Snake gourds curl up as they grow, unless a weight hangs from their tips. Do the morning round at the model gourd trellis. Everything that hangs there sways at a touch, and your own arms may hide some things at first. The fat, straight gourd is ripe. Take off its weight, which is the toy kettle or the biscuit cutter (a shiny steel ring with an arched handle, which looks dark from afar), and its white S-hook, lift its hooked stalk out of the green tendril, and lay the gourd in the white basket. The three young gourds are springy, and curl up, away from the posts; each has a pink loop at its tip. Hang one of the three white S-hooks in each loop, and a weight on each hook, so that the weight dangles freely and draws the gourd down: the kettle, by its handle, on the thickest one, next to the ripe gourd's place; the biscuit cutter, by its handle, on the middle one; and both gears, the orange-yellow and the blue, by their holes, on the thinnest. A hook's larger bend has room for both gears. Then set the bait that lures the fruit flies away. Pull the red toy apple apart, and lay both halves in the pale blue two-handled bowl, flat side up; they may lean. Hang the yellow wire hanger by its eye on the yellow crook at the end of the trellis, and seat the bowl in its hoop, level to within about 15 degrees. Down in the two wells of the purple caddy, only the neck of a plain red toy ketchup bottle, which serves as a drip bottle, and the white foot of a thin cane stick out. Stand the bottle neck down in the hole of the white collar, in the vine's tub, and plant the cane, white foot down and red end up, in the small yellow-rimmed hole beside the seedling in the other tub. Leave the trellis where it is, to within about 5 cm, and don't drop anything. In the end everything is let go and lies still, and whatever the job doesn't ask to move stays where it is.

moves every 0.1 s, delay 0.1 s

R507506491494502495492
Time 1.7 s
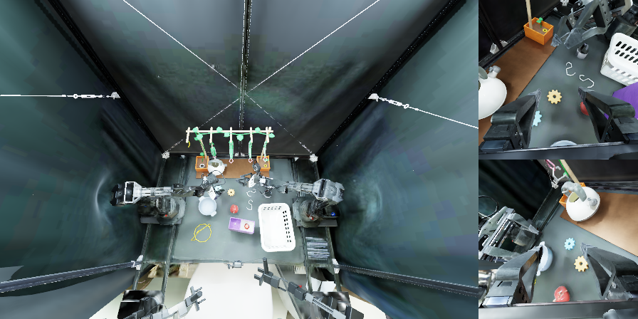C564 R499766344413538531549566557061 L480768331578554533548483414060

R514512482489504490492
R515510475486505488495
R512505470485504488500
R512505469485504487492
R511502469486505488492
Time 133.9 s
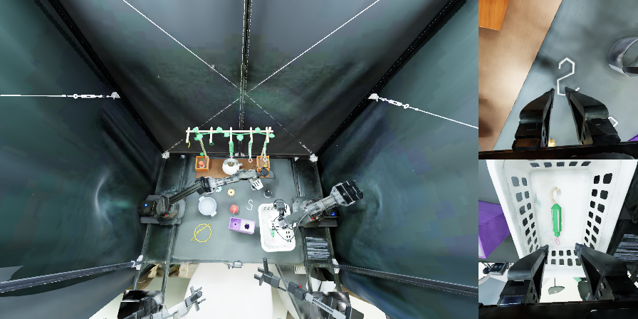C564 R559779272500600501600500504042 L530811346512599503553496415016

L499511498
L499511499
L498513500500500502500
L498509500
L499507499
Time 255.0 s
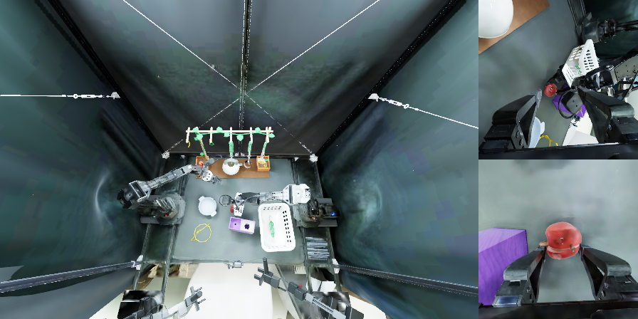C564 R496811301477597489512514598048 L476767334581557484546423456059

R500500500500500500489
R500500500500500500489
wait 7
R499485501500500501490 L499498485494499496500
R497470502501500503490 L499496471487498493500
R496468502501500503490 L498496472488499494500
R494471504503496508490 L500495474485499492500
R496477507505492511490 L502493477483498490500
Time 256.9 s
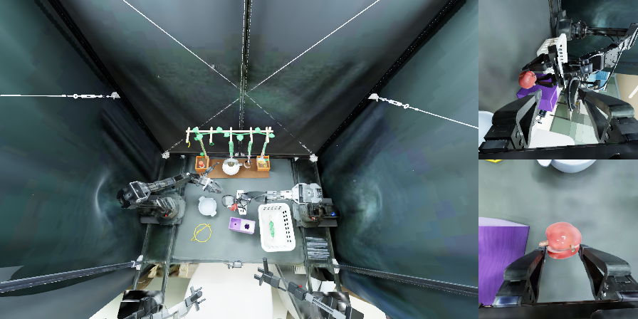C564 R495798304456590495487499599048 L479764319591531474530405491059

R494480511512489516490 L499504497
R494481511513490516490 L499502499500500500500
R494480511513490515490 L500500500
R495481510514490514490
R495481510514491514490
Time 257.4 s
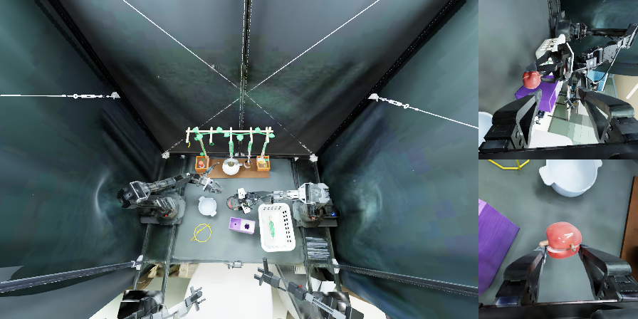C564 R493791308438578502471475592048 L479763319592531474529405492059

R495481510515491514490
R494482510516491514490
R495482510517491514490
R495482510517492513490
R495482510518493512490
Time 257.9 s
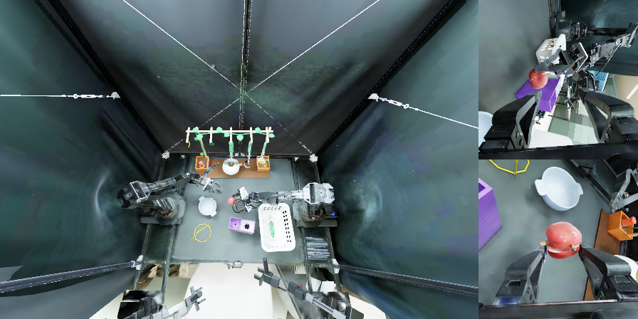C564 R491786312424565508465449579048 L479764319592531474530405492059

R495481511518494512490
R496483511517496512490
R496483512517497512490
R496488511518496510490
R496492510518496508490
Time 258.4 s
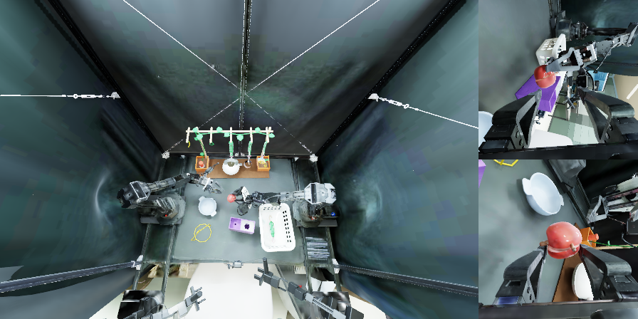C564 R489779317413546517468421552048 L479764319592531474530405492059

R496492509519496508490
R496493510519497508490
R496491511519498508490
R496490511519499508490
R497491511518500508490
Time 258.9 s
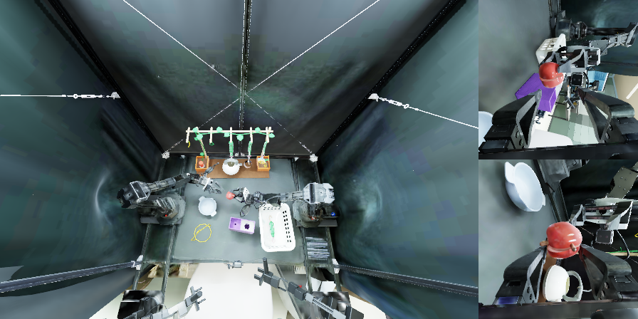C564 R488774320407530522476406525048 L479764319591531474530405492059

R497492510515500507490
R498495508513500505490
R499500506507501502490
R499500503502501501490
R499498502500500501490
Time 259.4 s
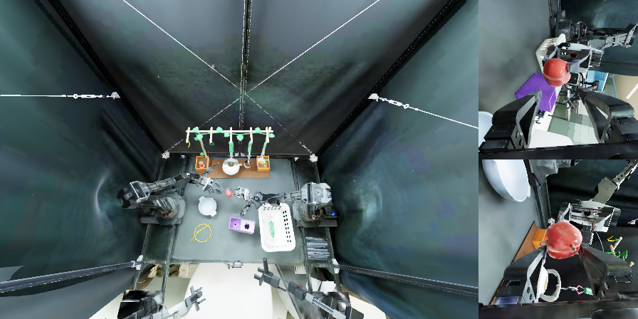C564 R487770323405517526483401504048 L479764319591531474530405492059

R499496501500500502490
R498492501
R499494502
R499495501
R499495501
R499495501
R499495501
R499495501
R499495501
R499496500
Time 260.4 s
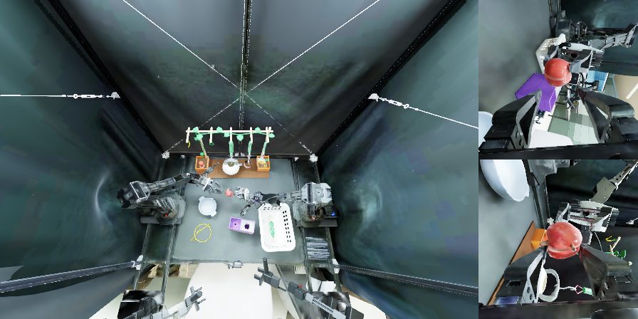C564 R487769323405516526484401503048 L479764319591531474530405492059

R499497500
R499496501
R499496501
R499496501
R499497501
R499497501
R499497501
R499497501
R499496500
R499498501
R499497500
R499497500
R499497500
R499498501
R499497501
R499497501
R499498501
R499498500
R499498500 L509500497501500499500
R499498500 L518500494
R499498501 L515501494
R499498500 L514502496501500499500
R499498501 L514503498
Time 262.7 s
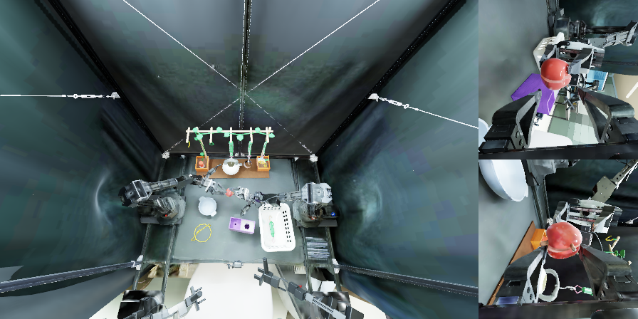C564 R487768323405516526484401504048 L483763317592530474529405491059

L515504497
L514504497
L510504498
L509502499
L510501499
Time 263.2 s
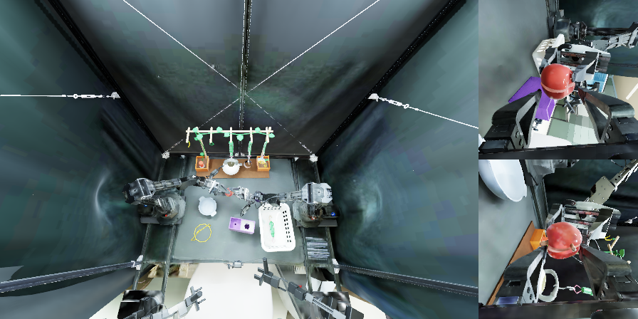C564 R486768323405515527485401504048 L488765316592530474528405492059

L510502498
L508501498
L504502499
L500503500
L499503500
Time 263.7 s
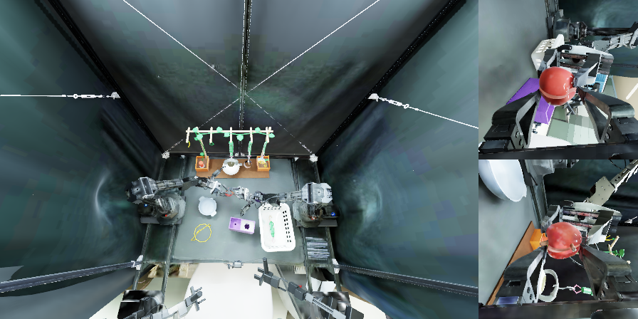C564 R486768323405515527485401504048 L490766315592529474528404491060

L499503500
L499503500
L499503500
L499503500
L499503500
L499503500
L499504500
L499503500
L499503500
L499503499
L499503500
L499503500
L499503500
L499503500
L499504500
L499503500
L499504500
L499503500
L499504500
L499503500
L499502500
L499503500
L499503500
L499503500
L499503500500501501477
L499504500500500501477
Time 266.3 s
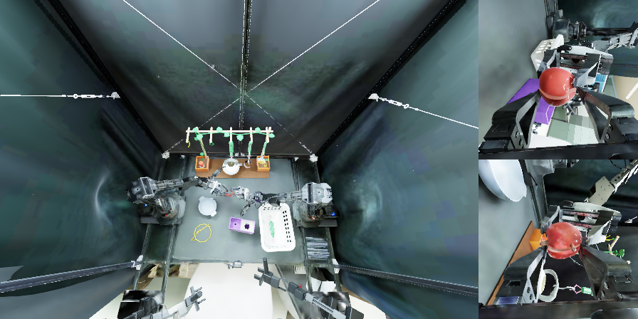C564 R486767323405515527486401504048 L490766315592530474528405491051

R500502500 L500501499500500500487
R500502500 L500500500500500500490
R500502500 L500500500500500500490
L499501500500500500490
hold
hold
R500502500
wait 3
R502499503 L498501495
R504497507500500501490 L496503491499501501490
R505497510 L496502489
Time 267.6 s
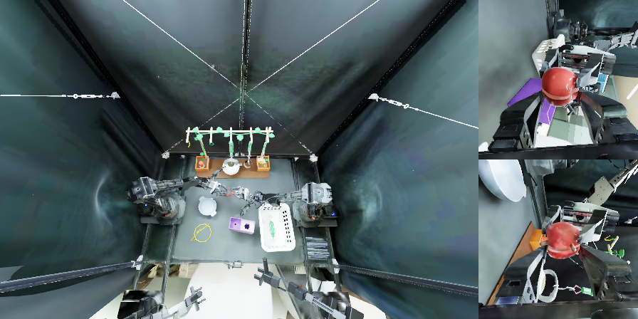C564 R486768323405515525485401504047 L490767315592529474528404492047

R506498513 L495502489
R507499517 L495503487
R508499520 L495502486
R506498512 L497501491
R504499505 L497500494
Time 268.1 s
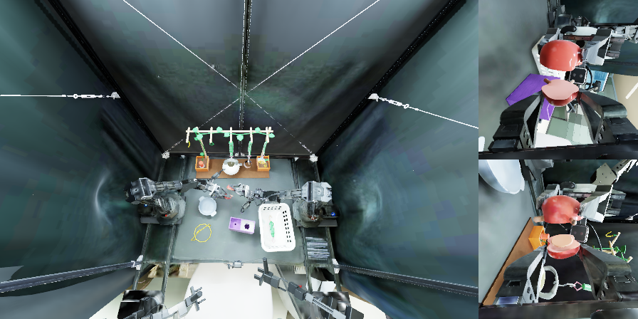C564 R487768328405515527486401504047 L489767311592530473529405492047

R504499504 L496501493
R504499505 L497500494
R503500503 L499499497
R501500499 L501497501502500499490
R501501498 L501498501
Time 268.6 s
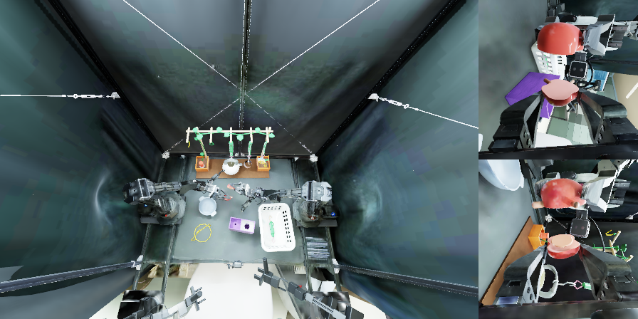C564 R488768330405515527486401504047 L488767309592530473529404492047

hold
hold
L501498501
hold
R501500498
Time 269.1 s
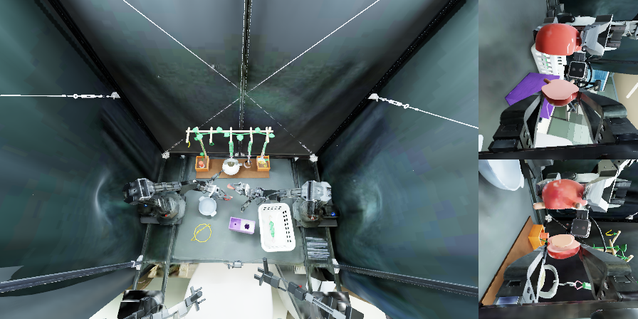C564 R488768330405514527486401504047 L488767309592529474528404491047

hold
hold
hold
R494505495492500497490 L488500495507502503490
R487510490485499496490 L475501489514504507490
R482510487480499495490 L467502486518504509490
